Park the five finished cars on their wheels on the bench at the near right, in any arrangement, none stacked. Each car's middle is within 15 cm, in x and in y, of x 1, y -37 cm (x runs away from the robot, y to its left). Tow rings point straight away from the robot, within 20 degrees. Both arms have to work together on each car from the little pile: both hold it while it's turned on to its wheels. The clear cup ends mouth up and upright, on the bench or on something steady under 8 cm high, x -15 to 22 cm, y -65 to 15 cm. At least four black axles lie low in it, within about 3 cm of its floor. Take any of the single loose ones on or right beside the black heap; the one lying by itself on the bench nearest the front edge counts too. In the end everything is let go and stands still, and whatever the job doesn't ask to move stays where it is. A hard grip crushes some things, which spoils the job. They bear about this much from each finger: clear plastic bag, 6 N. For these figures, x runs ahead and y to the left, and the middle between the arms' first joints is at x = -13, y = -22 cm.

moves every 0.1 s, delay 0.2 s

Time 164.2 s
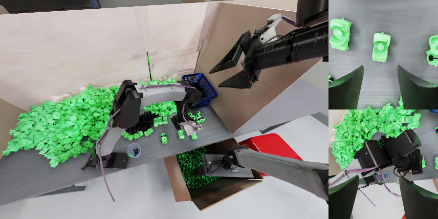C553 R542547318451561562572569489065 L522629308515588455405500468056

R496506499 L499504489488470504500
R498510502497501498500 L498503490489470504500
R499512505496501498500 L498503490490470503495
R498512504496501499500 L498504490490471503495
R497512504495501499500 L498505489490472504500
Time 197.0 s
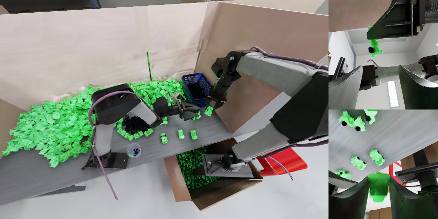C553 R560605326495600498589504455030 L542598323598488515488401501060

R505520477503480497490 L471463505
R507522476503479497490 L478469503502498498505
R507525475503478497490 L486480500502498499505
R507521479502481497490 L492493500
R506522480502482497490 L494497502
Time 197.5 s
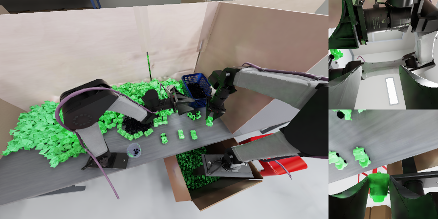C553 R561618315497600497598502478030 L533584322598485514485401498064

R505523483503483498490 L495496503
R505521483503485498490 L496495503
R503519490502489499490 L496495503
R501517496502493499490 L496494503
R500515500501496499490 L495494503
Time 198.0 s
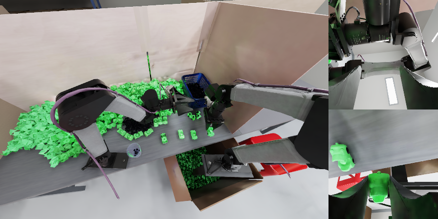C553 R562628308499600497600501494030 L532584322598486514486401499064

R500513499500497499490 L495494503
R500512499500497499490 L496495503
R500507498 L496495503
R499506500 L496495503
R498507502 L496495504
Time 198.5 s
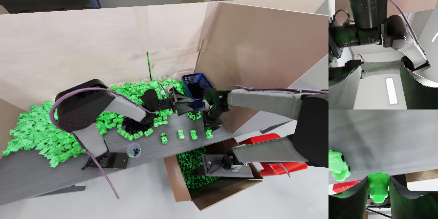C553 R562634308499600498600501496030 L532584321598486514486401499064

R498508502501498499490 L496495504
R499508501 L496495503
R499507501 L496495503
R499504500 L496495504
L496495504
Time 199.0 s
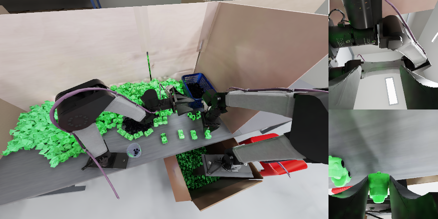C553 R562637308499600499600501497030 L532584321598486514486401499064

L496495503
L496495503
L496495504
L496495504
L496495503
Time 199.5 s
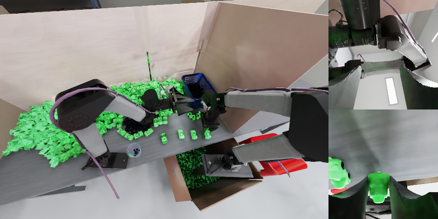C553 R561637308499600498600501498030 L532584321598486514486401499064

L496495503
L496495503
L496495504
L496495504
L496496503
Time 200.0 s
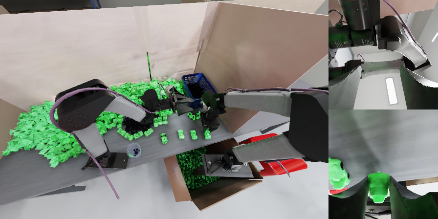C553 R562638308500600498600500498030 L532584321598486514486401499064

L496497503
L497497504
L497496504
L497496504
L497496504
L497496504
L497496504
L497497504
L498499504
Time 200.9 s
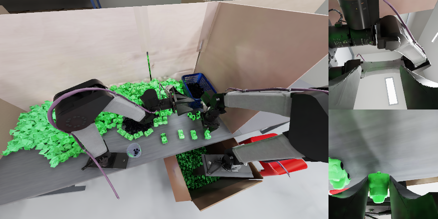C553 R562638308500600499600500498030 L532584321598486514486401499064

L498501503
L499501503
L499501502
L499501503
R500505501 L499501503
R501509501 L499501502
R501512499 L499501502
R502514498 L499501503
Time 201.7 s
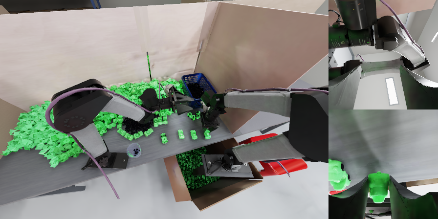C553 R561638309499600500600501498030 L532583321598485514485401498064

R502511497497500499490 L499501502
R502507497497500499490 L499501502
R502503498498500499527 L499501502
R502503499499500499527 L499501503
R502503499499500499522 L499501502
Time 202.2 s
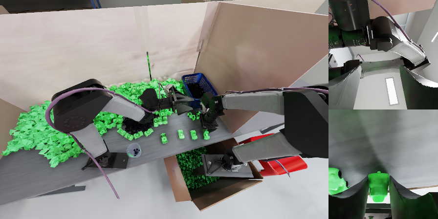C553 R561641309499600500600501498033 L532583321598485514485401498064

R502502499 L499501502
R502502499 L499501502
R502502499 L499501502
R501502499 L499501502
R501502499
R499488504502502501500 L497499499503501503500
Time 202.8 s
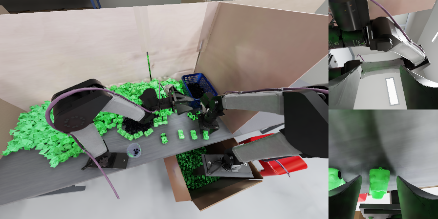C553 R561642309500600500600500498056 L532583322598485515486401498064

R497474509506503502500 L494498498507502506500
R497463506507503502500 L491495496510505509500
R496456507508503501500 L490494493511508512500
R497463503510504499500 L489498491510510515500
R499472500512506497500 L489496491510512515500
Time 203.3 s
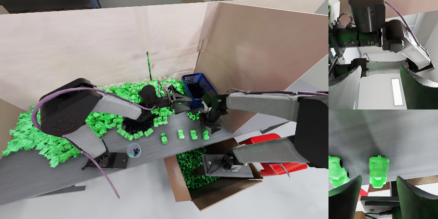C553 R562635307499600501600501497056 L529585322599497514498400497064

R498479506518508496500 L489494492510513514500
R498484511522509495500 L489494493509515513500
R498489513523509494495 L490499494505516512500
R500491513524510494495 L491504495502517511500
R500491514524511494495 L489503494499519510500
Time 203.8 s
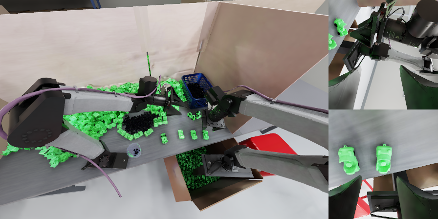C553 R559625308502597523600500493055 L522593319596529501529404499064

R501490514525511494500 L488504495497521509500
R502489515526511494500 L487504495493521506500
R503488516527511494500 L486503495491521503500
R504488517527511493495 L486499494488520498500
R505488518527511493495 L486496496487518494500
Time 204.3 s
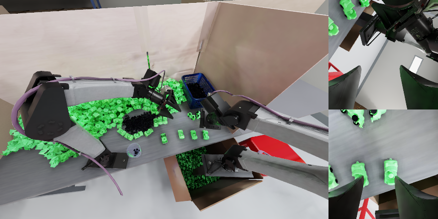C553 R555622313508582556599500486050 L512598314582550472553415506064

R505496517523508491500 L486494495484514492500
R505502517520505490500 L485493494482510492500
R507508517513504492500 L489492495484506492500
R510511516508504494500 L494492499488504491500
R510512514504503495500 L498493502490502492500
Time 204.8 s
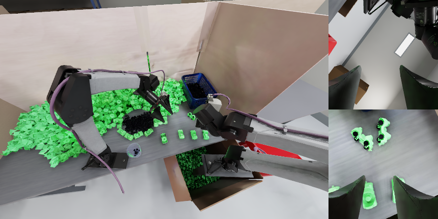C553 R552621318513564576598501482045 L503598309575542449558421520064

R510510512502502494500 L500494503492501493500
R510509509500501494500 L501496504493501494500
R510506506500501495500 L503497505495500495500
R509506505499501496500 L504499506496500495500
R507507506499500497500 L503499505494500497500
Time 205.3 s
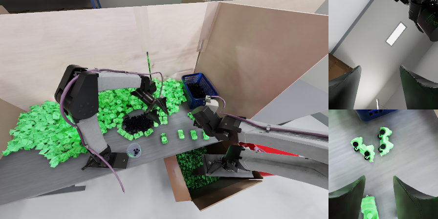C553 R552625323515559580598501480045 L499595306574533442557423528064

R505508507 L502499504493500498500
R505509506498500497500 L502500505494500497500
R505508504498500497500 L503499506495499497500
R505506502498500497500 L505500507497499496500
R505504501498500497500 L506500508497499497500
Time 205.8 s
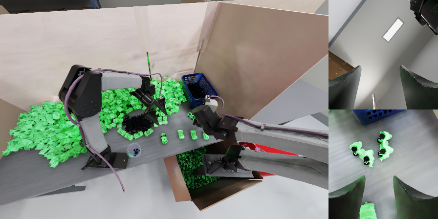C553 R552627326515557580598502480045 L497594304573529439557425532064

R505503501 L507501508497499498500
R505503501 L507501508497498498500
R505503501 L507501508497498498500
R505503501 L507501508497498498500
R504503501 L507501507497498498500
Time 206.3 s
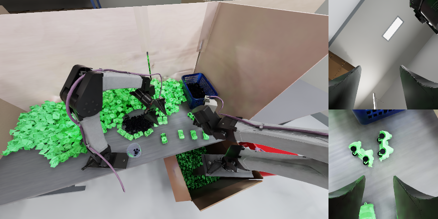C553 R553627326515558580598501481045 L497594304574529439556424532064

R505503501 L506501507497498498500
R503502501 L506500507496498499500
R503501501 L506500507496498499500
R503501501 L506500507496498499500
R503501501 L506500507496498499500
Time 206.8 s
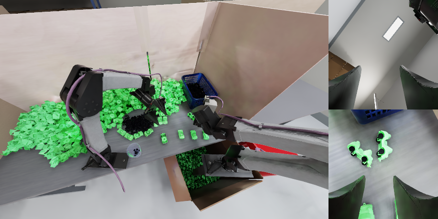C553 R553628326516558580598500480045 L497594305574528439556423532064

R502501501 L506500507496498499500
R502501501 L506500506496499499500
R502501501 L506501506497499499500
R502501501 L504501504
R502501501 L503500503
R502501501 L503500503
L503500503
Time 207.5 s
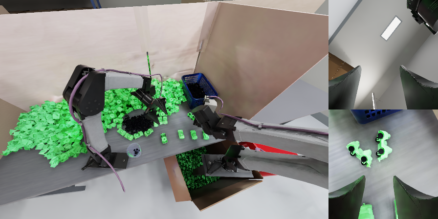C553 R553628326516558580598499480045 L498594305574527439555424534064

L503500503
L503500503
L503500503
L502500502
hold
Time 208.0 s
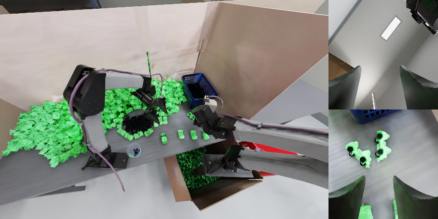C553 R554628326517558579598499480045 L498594306575526439555423534064

hold
hold
R504509498499495499500
R508518497497491498500
R511525495496491497507
R507525496497492498507
